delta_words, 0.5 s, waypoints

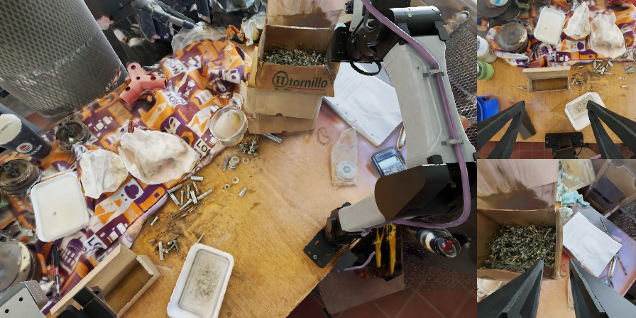R 255 494 464, 5 80 59, 100 -1 -7, 36. L -277 488 -93, -30 89 35, 73 -2 68, 90. Camera 794, 0 94 35, 100 0 0

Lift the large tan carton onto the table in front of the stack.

R right 4 down 37 away 12 tipnear 8 ccw 1 tipleft 1 open 1
